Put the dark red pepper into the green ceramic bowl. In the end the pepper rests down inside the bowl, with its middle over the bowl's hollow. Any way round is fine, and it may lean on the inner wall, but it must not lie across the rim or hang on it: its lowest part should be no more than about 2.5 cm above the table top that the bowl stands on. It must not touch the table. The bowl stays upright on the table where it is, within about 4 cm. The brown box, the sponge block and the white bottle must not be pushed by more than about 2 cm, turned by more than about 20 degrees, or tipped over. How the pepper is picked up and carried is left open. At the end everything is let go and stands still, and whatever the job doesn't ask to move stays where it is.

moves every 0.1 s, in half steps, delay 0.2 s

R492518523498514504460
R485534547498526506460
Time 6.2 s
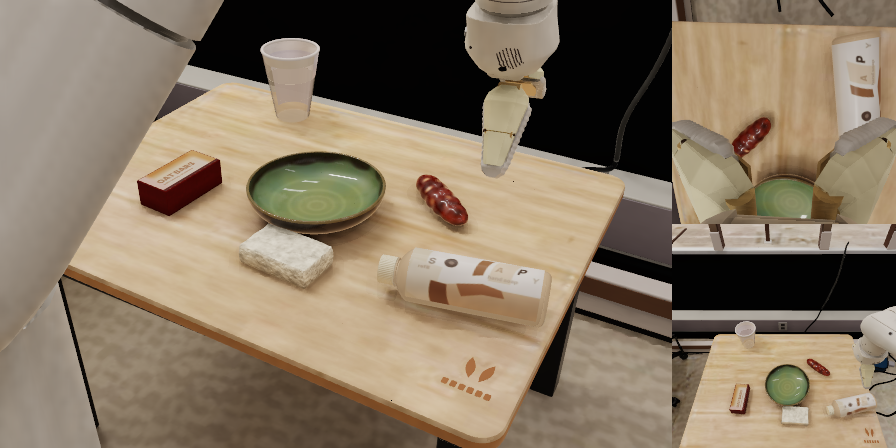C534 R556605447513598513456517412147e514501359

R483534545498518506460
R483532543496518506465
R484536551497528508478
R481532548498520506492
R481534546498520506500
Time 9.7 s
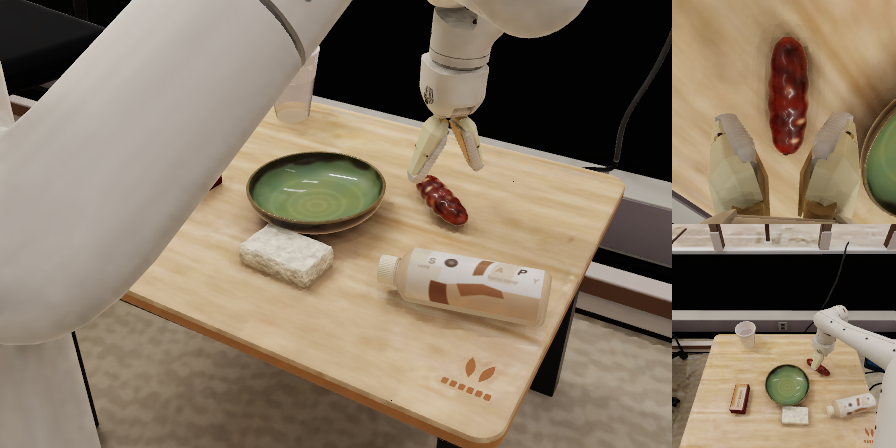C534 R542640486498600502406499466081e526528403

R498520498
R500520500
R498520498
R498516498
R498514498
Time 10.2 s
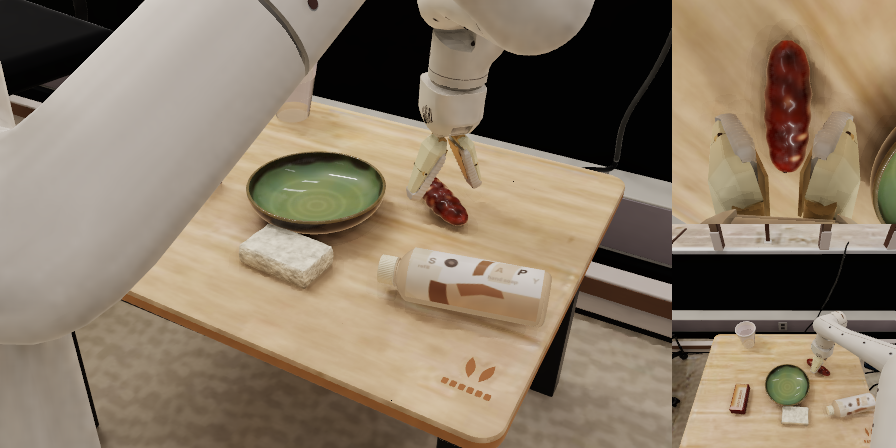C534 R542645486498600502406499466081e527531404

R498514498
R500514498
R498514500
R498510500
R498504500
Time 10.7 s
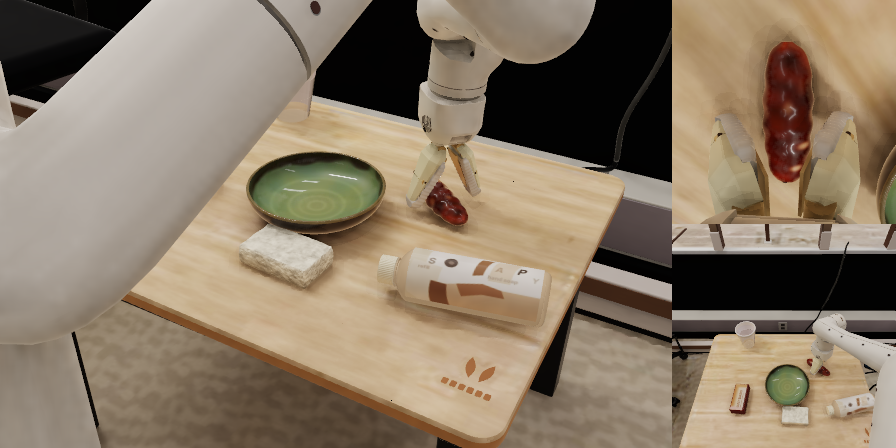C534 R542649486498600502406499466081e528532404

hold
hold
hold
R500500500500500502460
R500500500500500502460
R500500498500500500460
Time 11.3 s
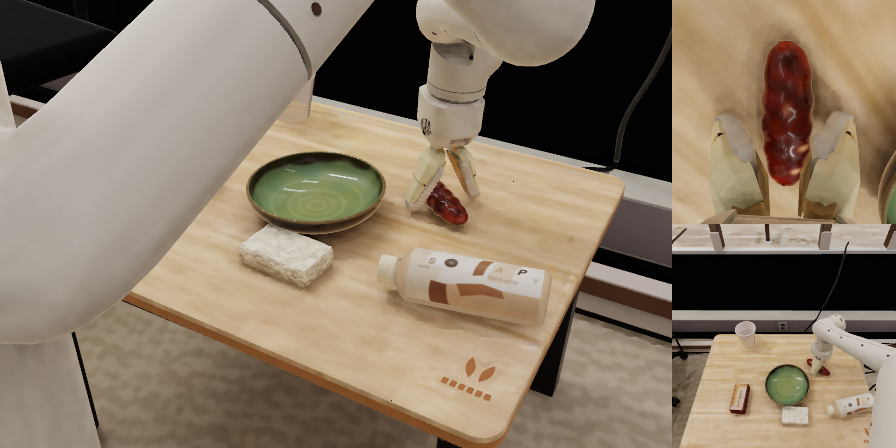C534 R542649486498600502406499466074e528533405

R500500498500500500460
R502500498500500500460
R502500498500500500460
R502500498500500500460
R498474498
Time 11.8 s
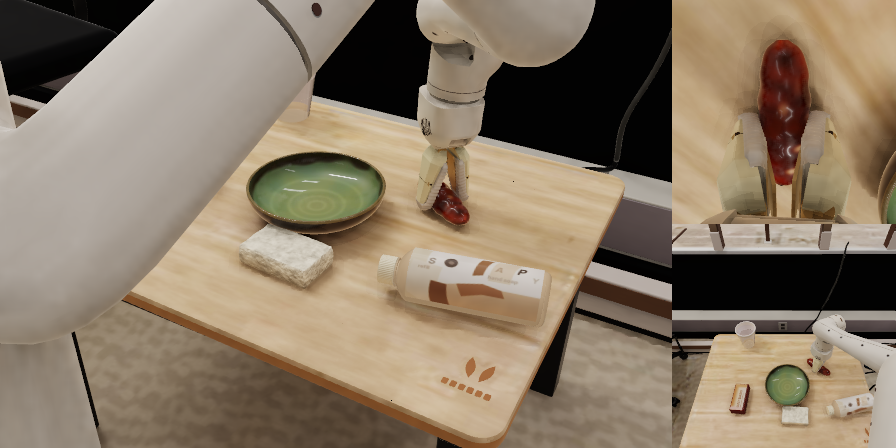C534 R541649486498600502406499466044e528532404

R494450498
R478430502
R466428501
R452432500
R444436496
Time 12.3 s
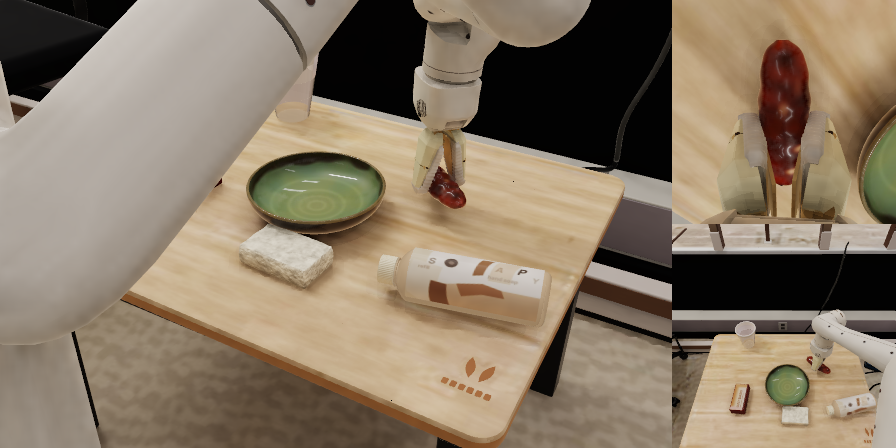C534 R537639485498600502406498466044e526527402

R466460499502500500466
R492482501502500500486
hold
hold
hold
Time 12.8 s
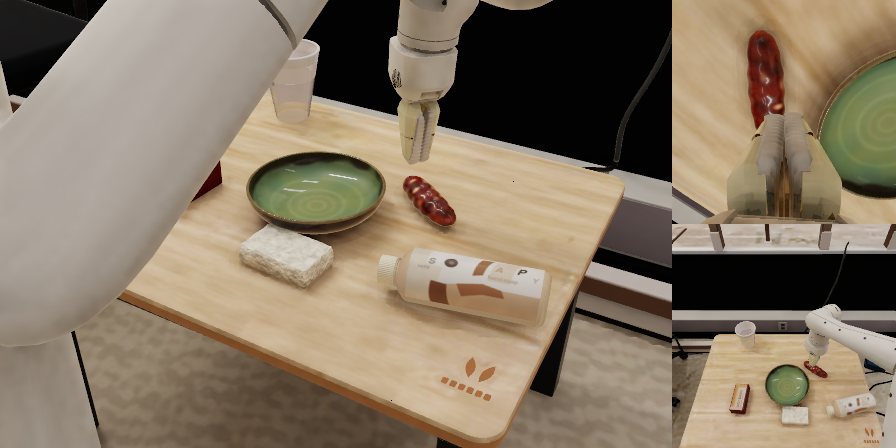C534 R531631485498600502406499466000e524521399

R498496500
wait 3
R508512501500500500540
R518526501500498500540
R524538500498496500540
R522540498498496500540
R516542501500498500526
R512542501500498500511
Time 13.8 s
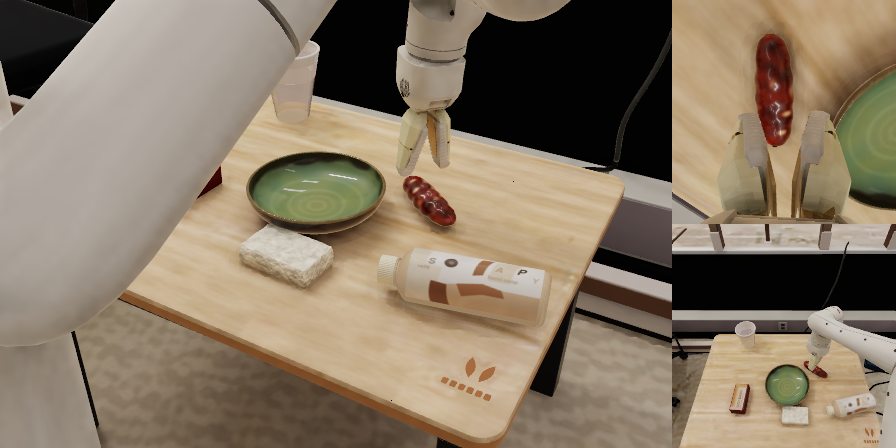C534 R534636485498600502407499464058e525524400

R508528499
R506524500
R506526502
R504530500
R502518502
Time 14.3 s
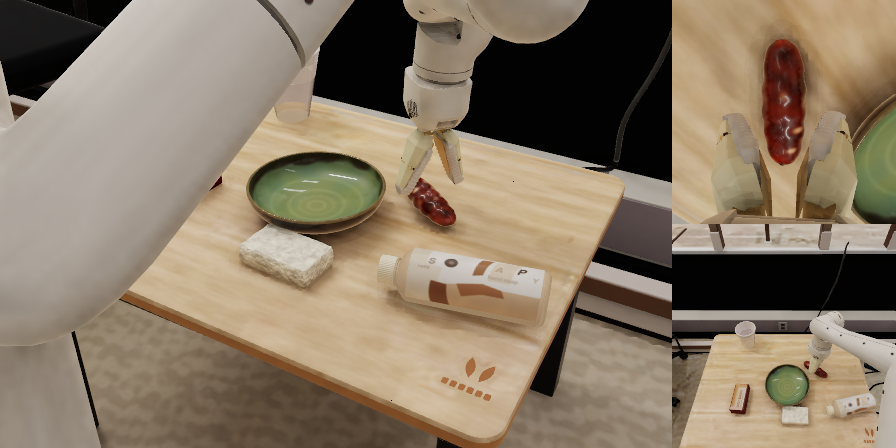C534 R536643485498600502407499464069e526528402

R500516502
R500516502
R500518500
R502516500
R500516500
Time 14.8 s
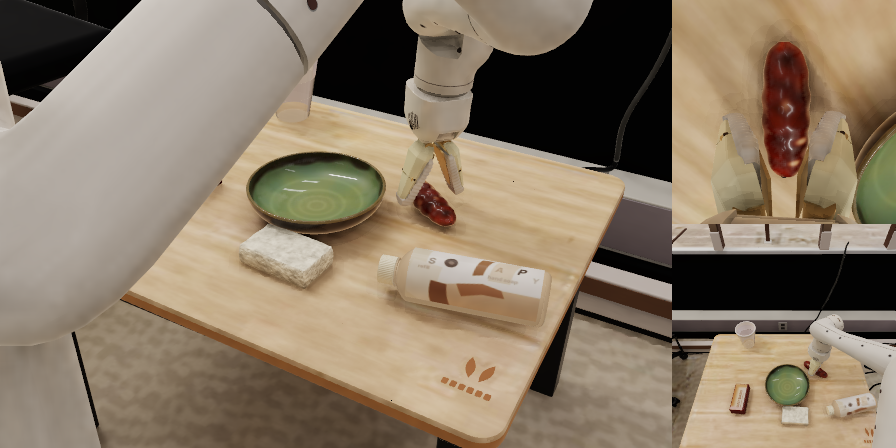C534 R537647485498600502407499464069e527530403

R500516502
R500514502
R500508502
R500504502
R502504502
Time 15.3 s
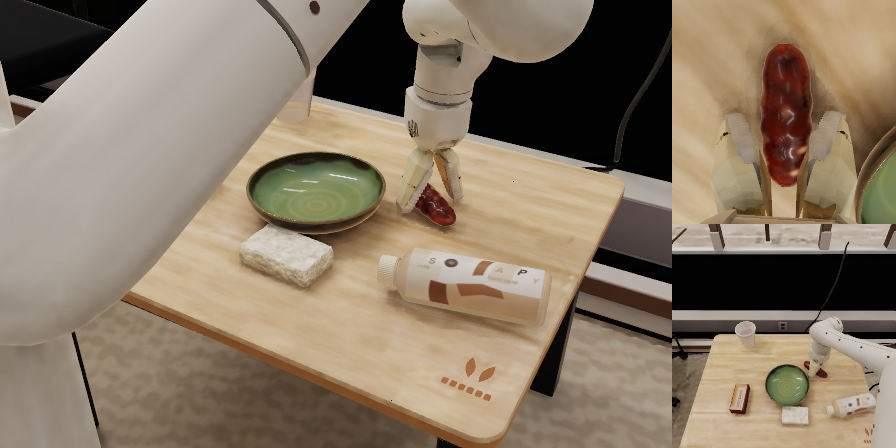C534 R537649485498600502407499464069e527531403

R502504502
hold
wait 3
R500500500500500500460
R500500500500500500460
R500500500500500500460
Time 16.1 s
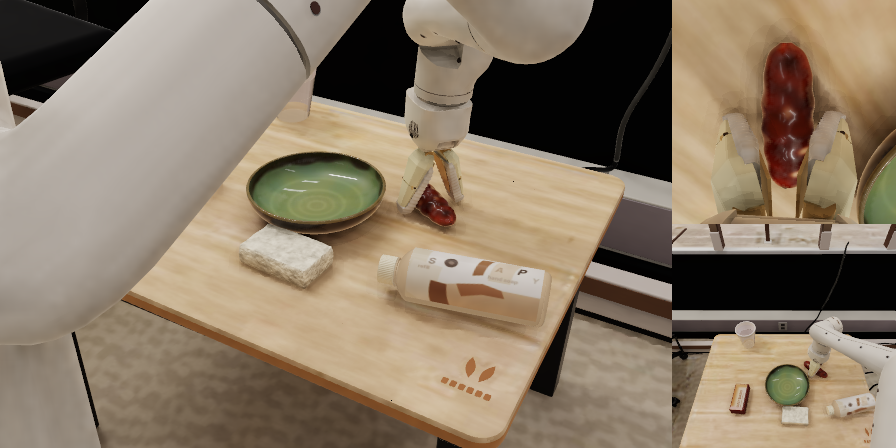C534 R537650485498600502407499464056e528532404

R500500500500500500460
R500500500500500500460
R500500500500500500460
hold
hold
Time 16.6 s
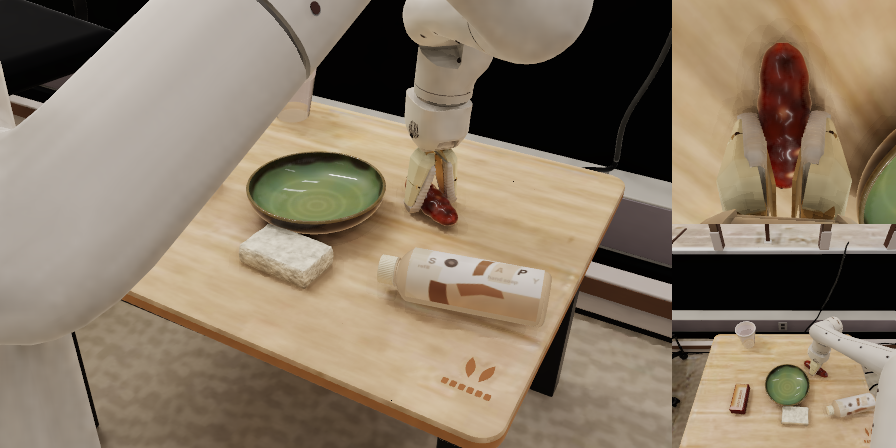C534 R537650485498600502407499464045e527531403

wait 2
R498478500
R496458498
R490436501
R484430499
R474428498
R466432497
R480458498
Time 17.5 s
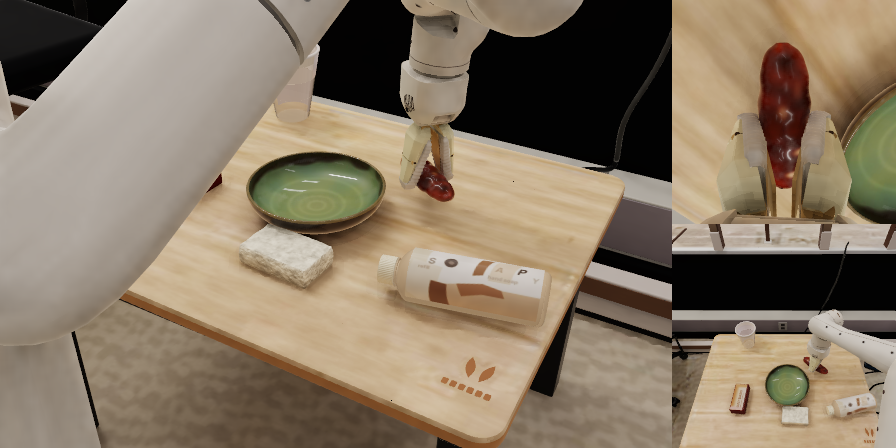C534 R534638485498600502407498464045e526526401

R496484498
R500496496
R500496496
R500498496
R500496498
R500496498
R500496498
R500496498
R500496498
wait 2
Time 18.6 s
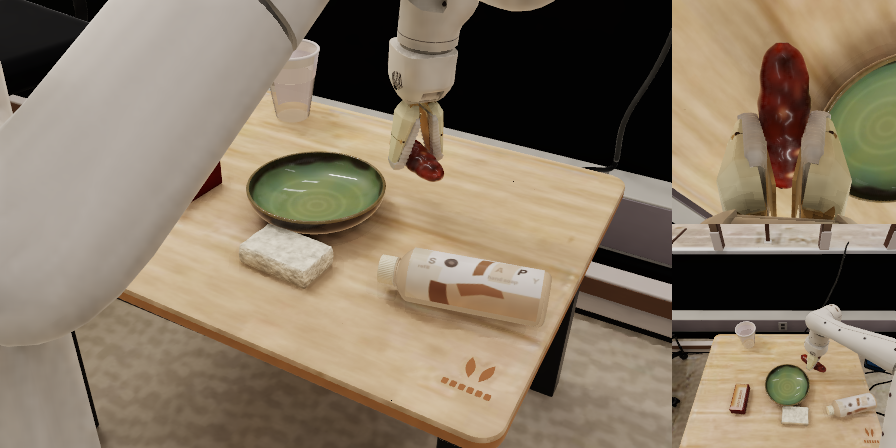C534 R531631485498600502407499463044e524521399

R470502496
R439504495
R444502500
R446506500
R436510499
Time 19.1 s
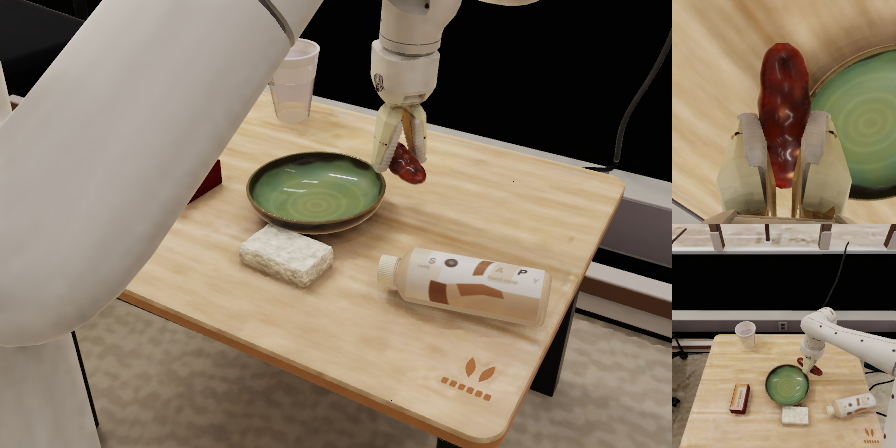C534 R523632484497600502407498464044e523519399

R450508502
R454510501
R442518500
R436524501
R448526502
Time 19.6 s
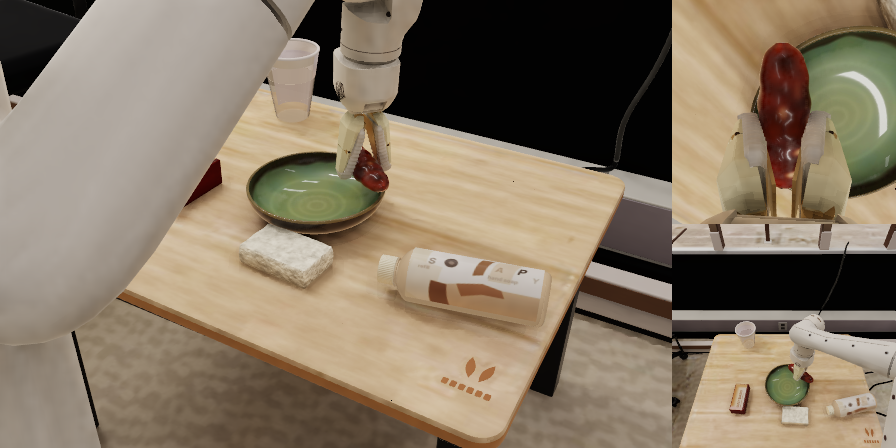C534 R509635483498600502406499465044e521518400

R468518500
R474520500
R474522502
R474522500
R482518501
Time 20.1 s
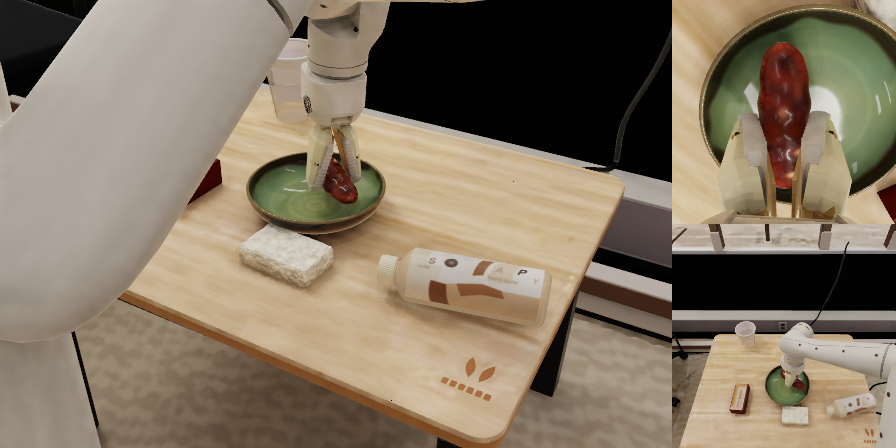C534 R501639482498600502407499464044e521518403

R486516501
R488516501
R488514501
R488514503
R490514503
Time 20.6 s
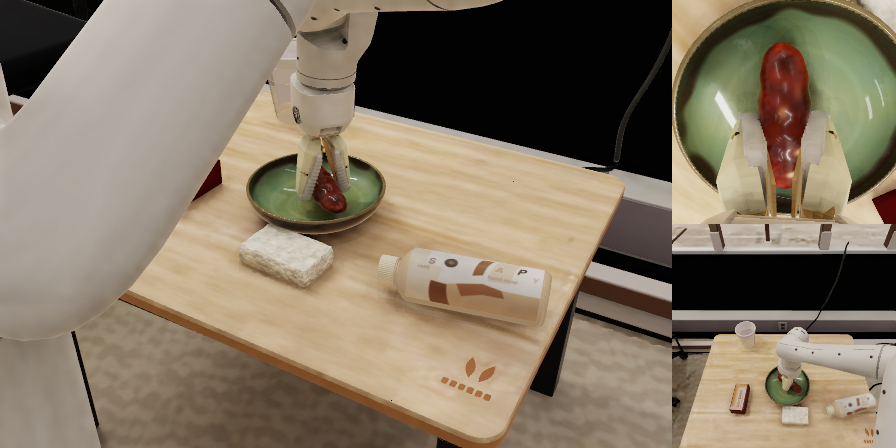C534 R497643482498600502407499464044e521520405

R490514501
R492512501
R492508503
R494504502
R496504502
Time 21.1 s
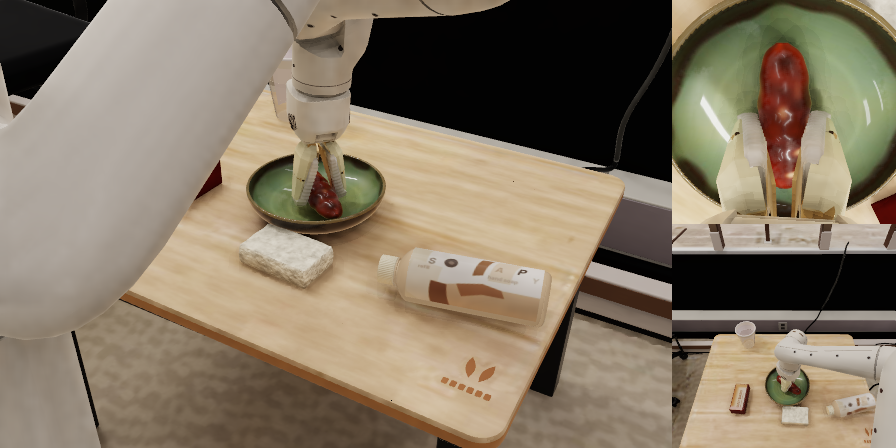C534 R496645482498600502407499464044e521521406

R496504502
R496504502
hold
hold
hold
R500500500500500500528
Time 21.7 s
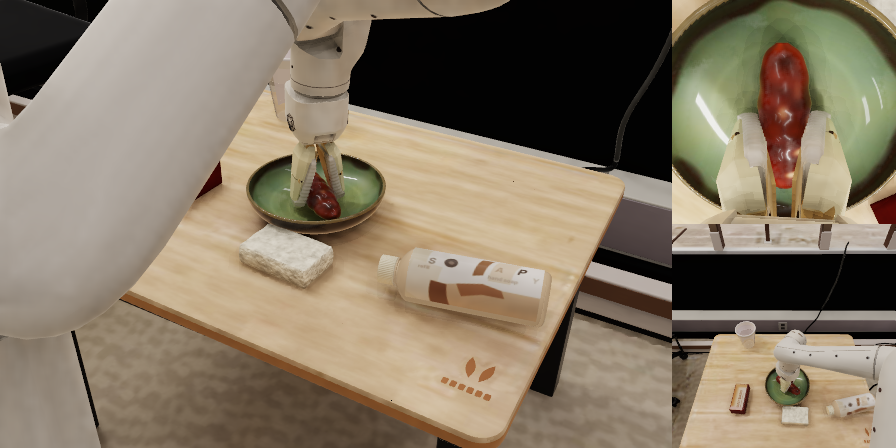C534 R495646483498600502407499464044e521521407

R500500500500500500528
R500500500500500500523
R500500500500500500506
hold
hold
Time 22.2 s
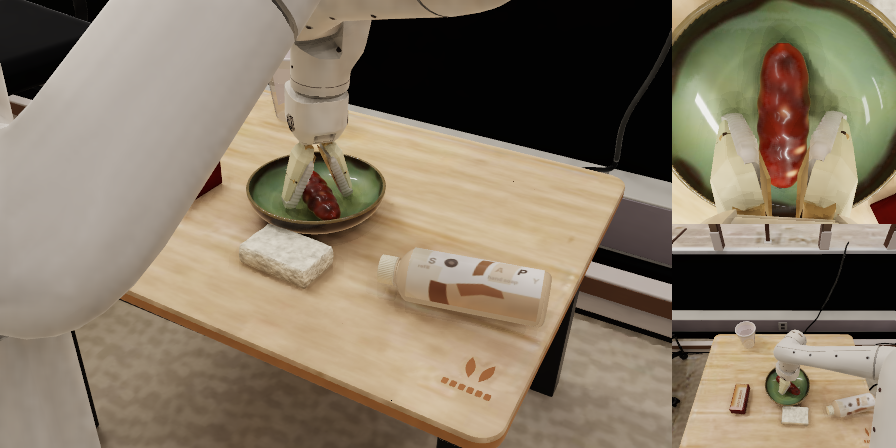C534 R495646483498600502407499464071e521520406

hold
R500470500
R500438500
R504408502
R506396502
R506390504
R506390504
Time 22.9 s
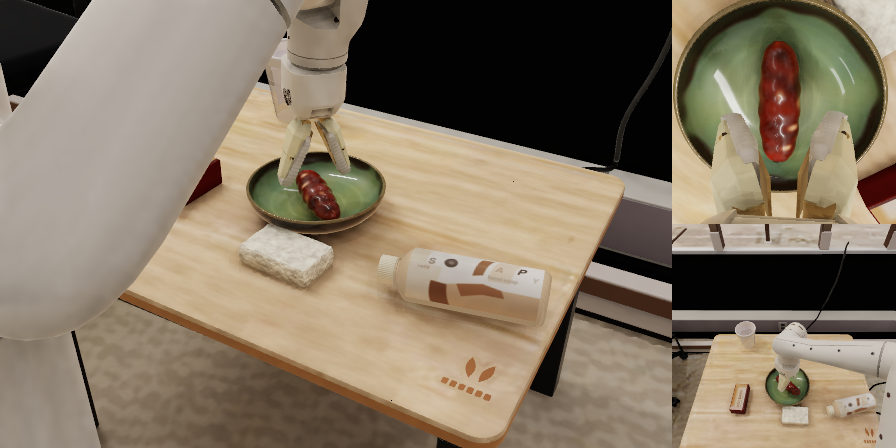C534 R495631482497600501407498463071e518515403

R506432504
R506476502
R504496496
R502496498
R502496498
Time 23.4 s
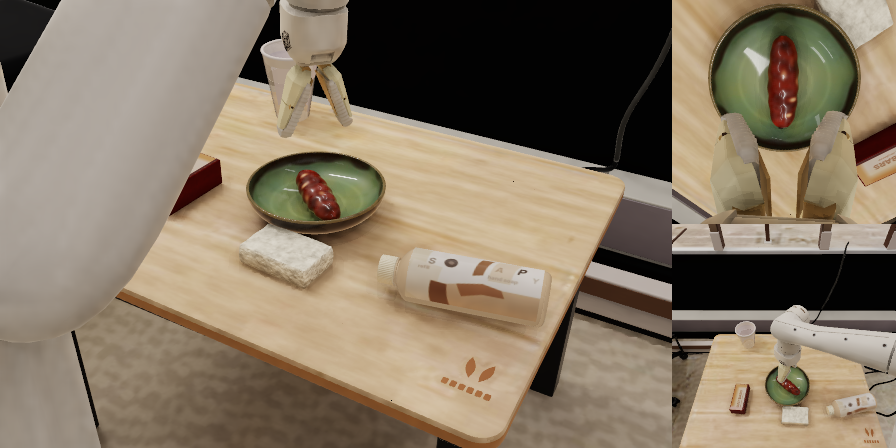C534 R495617483498600502407499463071e515508398

R502496498
hold
hold
hold
hold
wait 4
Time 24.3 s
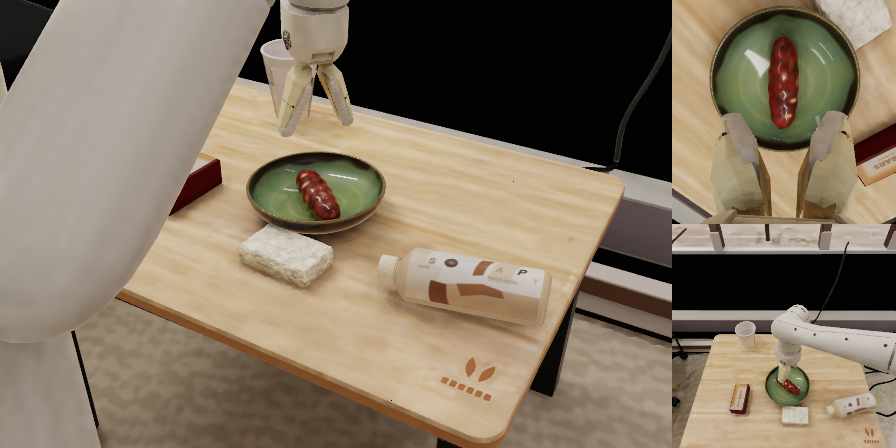C534 R495617482498600502407499464071e515507397

hold
hold
hold
hold
hold
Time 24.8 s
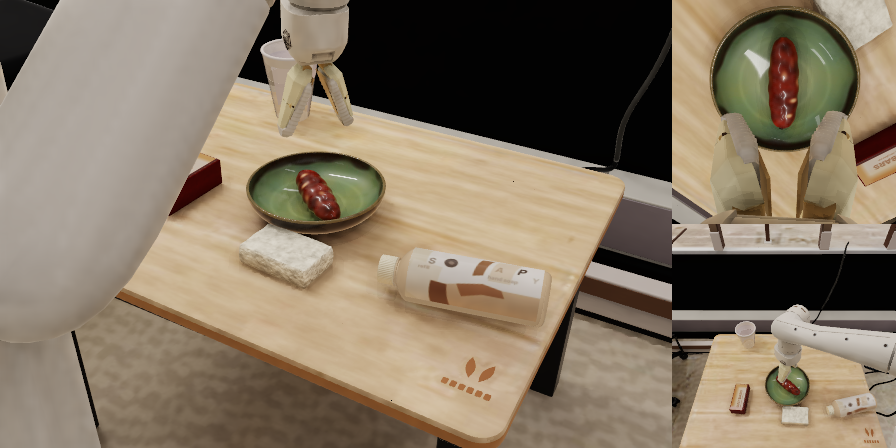C534 R495617482498600502407499464071e515507397

hold
hold
hold
hold
hold
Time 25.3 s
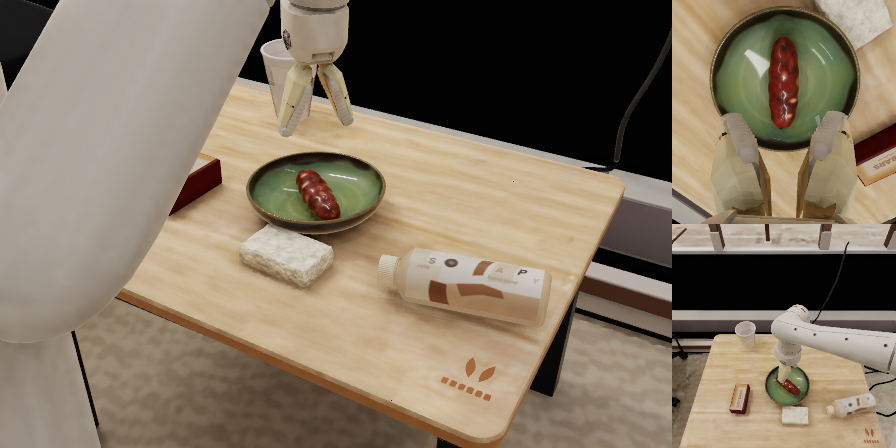C534 R495617482498600502407499464071e515507397

done
